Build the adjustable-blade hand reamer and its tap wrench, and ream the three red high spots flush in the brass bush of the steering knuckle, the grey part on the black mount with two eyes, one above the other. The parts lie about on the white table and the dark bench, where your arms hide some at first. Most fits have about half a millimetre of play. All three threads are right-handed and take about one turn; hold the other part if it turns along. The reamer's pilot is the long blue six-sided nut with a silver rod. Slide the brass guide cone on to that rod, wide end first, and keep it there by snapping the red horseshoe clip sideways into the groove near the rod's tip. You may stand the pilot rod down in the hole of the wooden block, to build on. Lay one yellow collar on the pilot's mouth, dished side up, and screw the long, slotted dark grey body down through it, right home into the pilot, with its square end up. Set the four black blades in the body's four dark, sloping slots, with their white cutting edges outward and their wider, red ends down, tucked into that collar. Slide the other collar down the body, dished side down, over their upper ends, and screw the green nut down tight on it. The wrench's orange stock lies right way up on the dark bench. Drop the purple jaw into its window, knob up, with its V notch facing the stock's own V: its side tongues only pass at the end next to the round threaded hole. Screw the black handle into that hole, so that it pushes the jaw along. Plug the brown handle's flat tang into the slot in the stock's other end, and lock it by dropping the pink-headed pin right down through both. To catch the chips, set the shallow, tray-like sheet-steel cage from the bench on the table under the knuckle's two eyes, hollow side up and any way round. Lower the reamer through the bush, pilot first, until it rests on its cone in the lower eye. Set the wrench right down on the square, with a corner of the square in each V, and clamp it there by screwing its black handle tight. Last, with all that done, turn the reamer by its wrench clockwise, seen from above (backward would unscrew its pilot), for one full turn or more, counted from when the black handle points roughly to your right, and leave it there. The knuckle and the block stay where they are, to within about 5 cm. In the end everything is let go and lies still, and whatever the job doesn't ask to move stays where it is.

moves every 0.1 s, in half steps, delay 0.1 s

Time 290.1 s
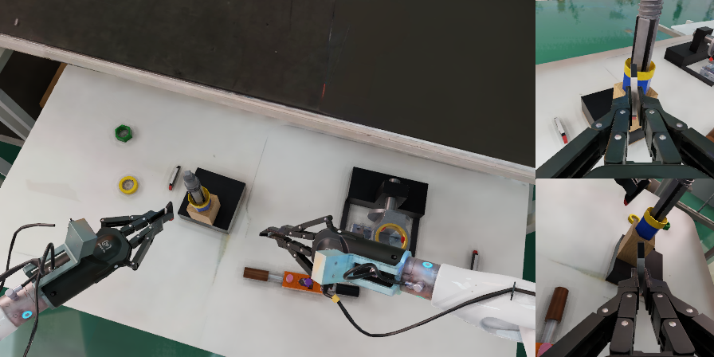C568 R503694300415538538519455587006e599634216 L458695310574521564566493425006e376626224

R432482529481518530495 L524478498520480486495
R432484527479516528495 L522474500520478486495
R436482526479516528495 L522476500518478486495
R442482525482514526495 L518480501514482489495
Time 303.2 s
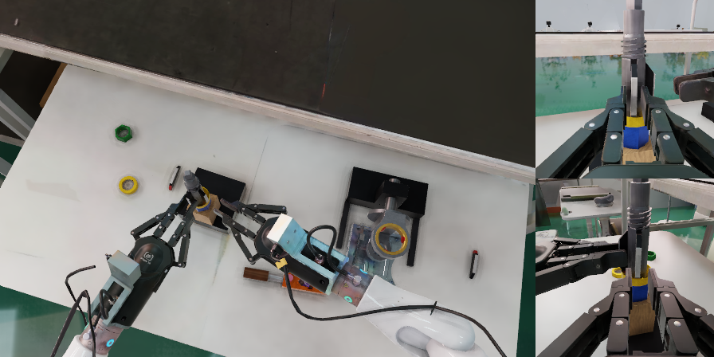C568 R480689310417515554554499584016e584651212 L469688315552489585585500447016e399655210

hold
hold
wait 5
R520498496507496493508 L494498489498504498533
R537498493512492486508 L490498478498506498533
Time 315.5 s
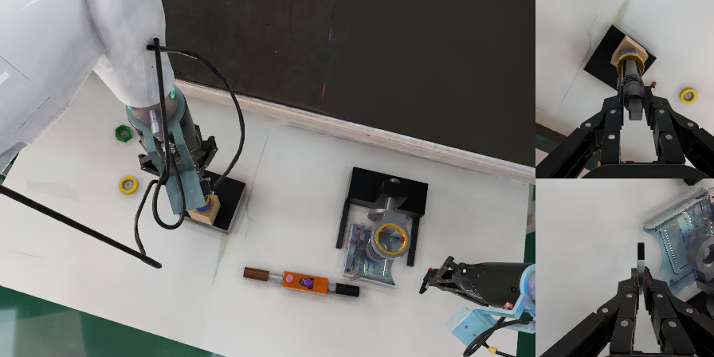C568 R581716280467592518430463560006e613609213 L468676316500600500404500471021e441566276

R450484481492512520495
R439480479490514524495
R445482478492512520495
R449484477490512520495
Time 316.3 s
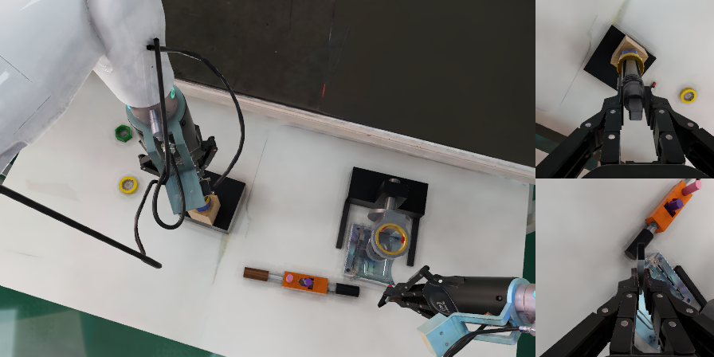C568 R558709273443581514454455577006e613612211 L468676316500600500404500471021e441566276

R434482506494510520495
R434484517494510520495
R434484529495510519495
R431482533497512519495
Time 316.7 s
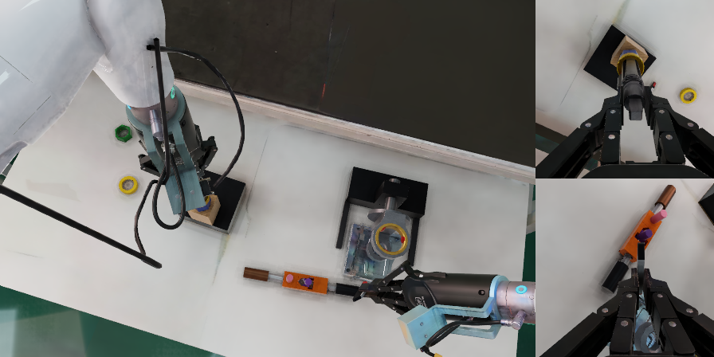C568 R546705275434573515467453582006e612615212 L468676316500600500404500471021e441566276

R453488521498508513495
R453488521496508513495
R443486531495512517495
R431482535496514521495
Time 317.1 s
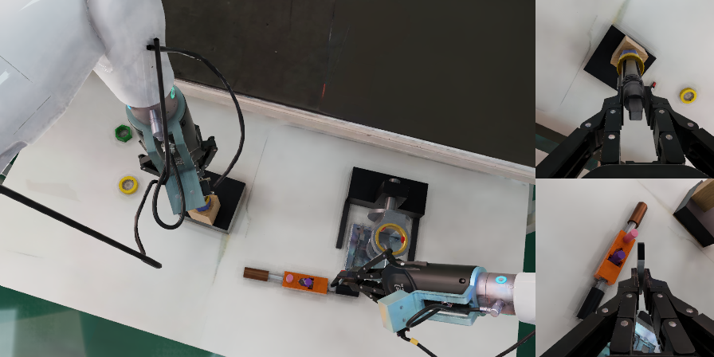C568 R535703281428567519478452585006e610619214 L468676316500600500404500471021e441566276

R455490521496510513495
R455488521494508513495
R442484529494512520495
R431482533494514522495e478536504
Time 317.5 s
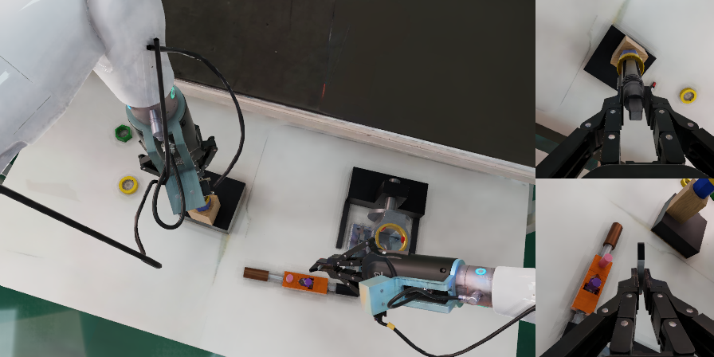C568 R525700286423559523491454588006e607623216 L468676316500600500404500471021e441566276

R433484531492514522495
R432484529492514522495
R438486528492514520495
R438484528490514520495
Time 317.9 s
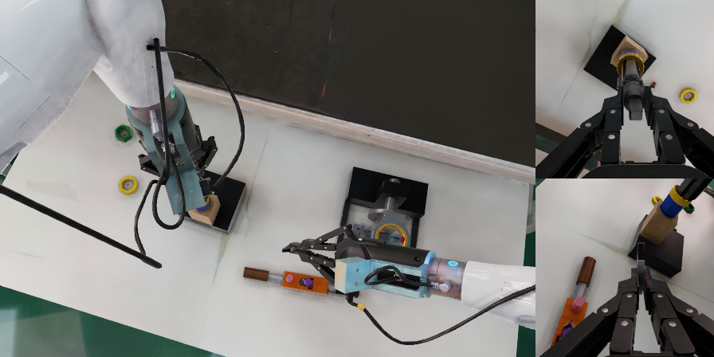C568 R513697293417549529507459591006e602630217 L468676316500600500404500471021e441566276

R433482531488514523495
R447486522493510518495
R450486524491510518495
R441484532488514523495
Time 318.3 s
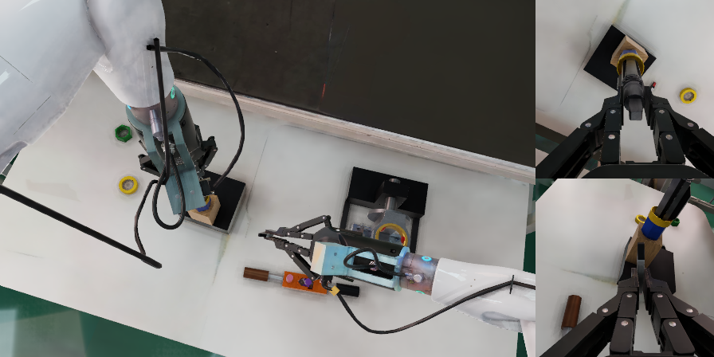C568 R502694299414540533521467592006e598635218 L468676316500600500404500471021e441566276

R444484527490512520495
R443486523488512521495
R443484531486514523495
R448486524487512519495
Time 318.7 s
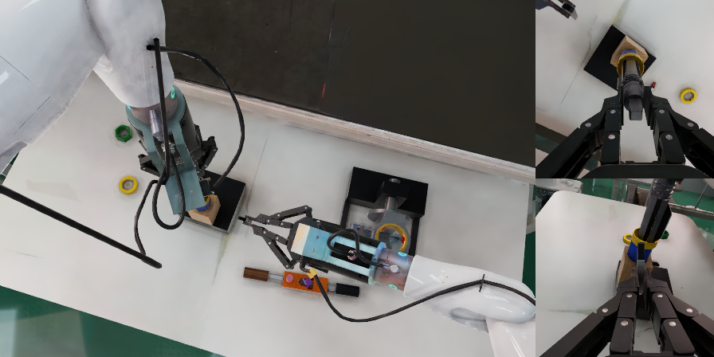C568 R491691305413530539534479592006e592641219 L468676316500600500404500471021e441566276

R455488519489510516495
R461486518490508514495
R464488515492508514495
R470490514494506511495
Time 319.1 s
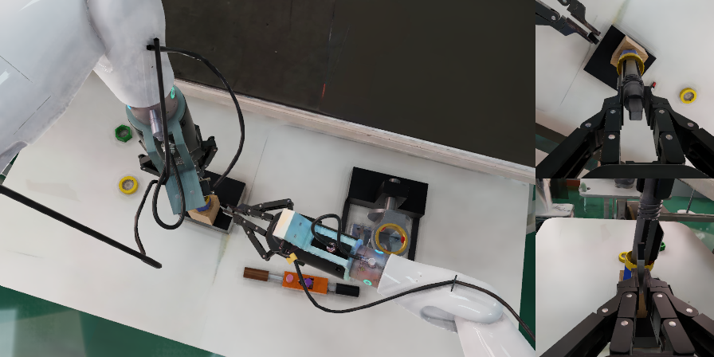C568 R483689309413524543542490590006e586645219 L468676316500600500404500471021e441566276

R473494509494504509495
R483494509497502505495
R487494507497502505495
R487494508495504505495
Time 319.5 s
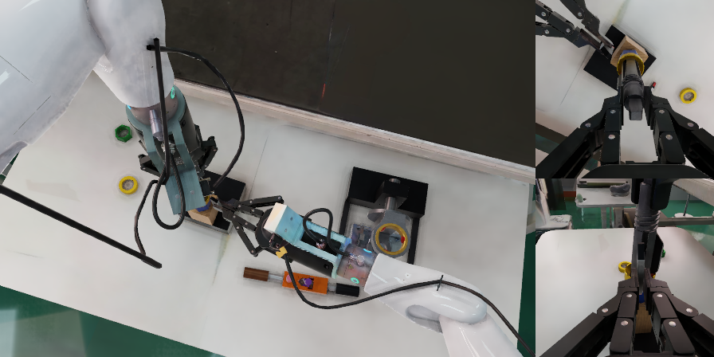C568 R479688311413521545545495589006e583647219 L468676316500600500404500471021e441566276

R485494507495504507495
R483494505497502507495
R485496505497502505495
R491494504
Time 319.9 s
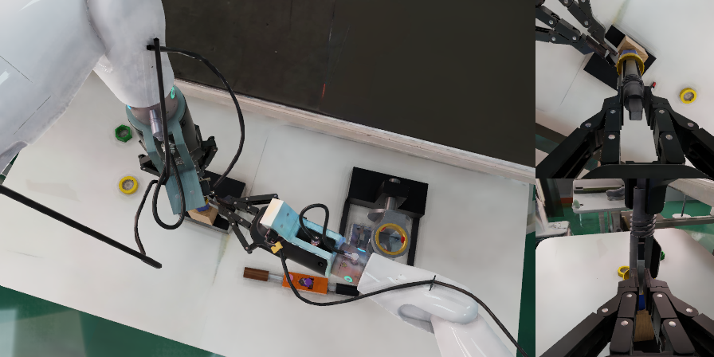C568 R477688312414519546547499588006e582648219 L468676316500600500404500471021e441566276

R494496501
R496498499
R496498499
R496498499
R496496499
R498498500
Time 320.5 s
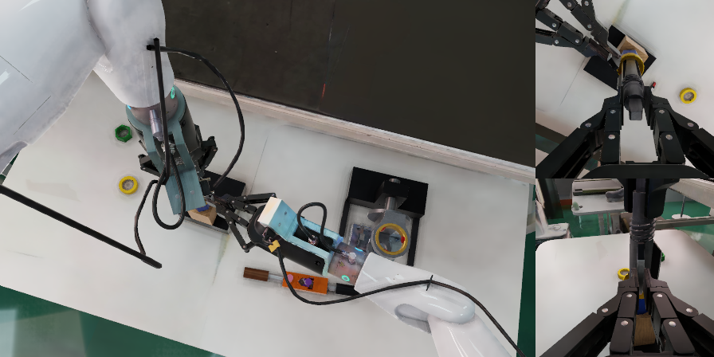C568 R476688313414519547548500588006e581648220 L468676316500600500404500471021e441566276

hold
hold
hold
hold
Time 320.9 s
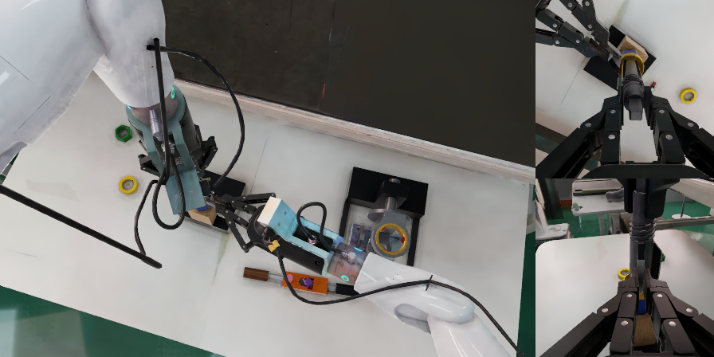C568 R476688313414519547548500588006e581649220 L468676316500600500404500471021e441566276

R498498502
R497498505500502502495
R495500505
R495502507
R497502507
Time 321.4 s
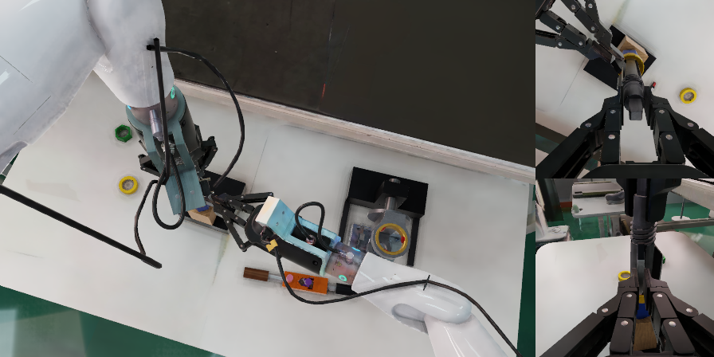C568 R475687313414518547548501588006e580649220 L468676316500600500404500471021e441566276

R499502504
hold
hold
hold
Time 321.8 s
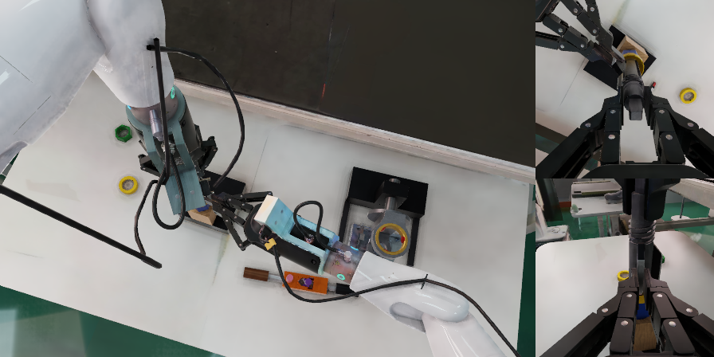C568 R475688314414518547548501588006e579649220 L468676316500600500404500471021e441566276

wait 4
R498502502498502500495
hold
hold
R498502498
R496504499
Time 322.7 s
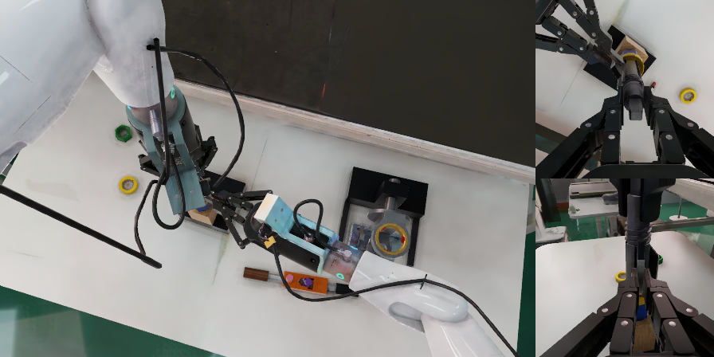C568 R475687315414518548549501587006e579649220 L468676316500600500404500471021e441566276

R498504500
hold
R498500500
R496500501
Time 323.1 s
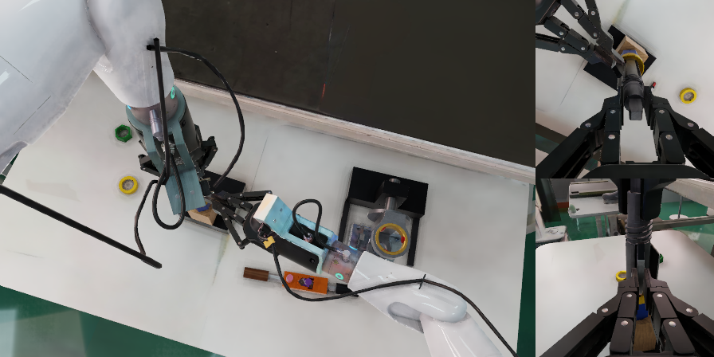C568 R474688315414518548549501587006e579649220 L468676316500600500404500471021e441566276

R496500499
R496500499
R496500501
R494500501
R494500501
R494498501
R494496499
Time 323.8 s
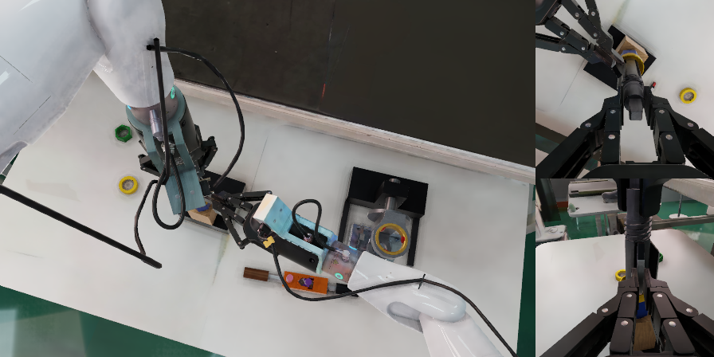C568 R474689315414518548549501587006e579649220 L468676316500600500404500471021e441566276

R494496499
R496498499
R496498499
R496496499
R496496499
R496496499
R496496499
R496498499
R496498499
R496498499
R496496499
R498494498
R499492496
R499492496502500502495
R501494496
